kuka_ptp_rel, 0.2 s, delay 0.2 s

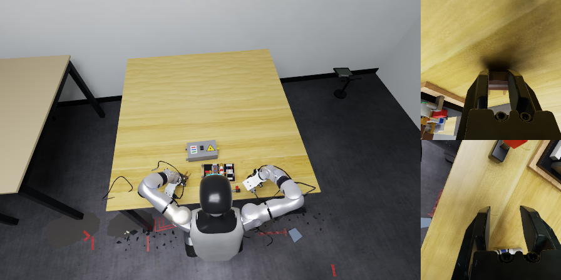R joints -91 -94 102 -8 16 -24 47, 230 -188 62, 8 38 -92, 82 50 28, 31. L joints -110 72 -127 -11 73 -24 -6, 278 168 13, 32 -22 -92, 56 83 0, 20. Camera -199 20 1181, 53 -1 -85, -3 -100 -1

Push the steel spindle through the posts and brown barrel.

R: PTP_REL {A1 1.46, A2 -0.07, A3 0.83, A4 -2.24, A5 8.15, A6 5.82, A7 -2.23}
R: GRIP(31.2)
L: GRIP(7.3)
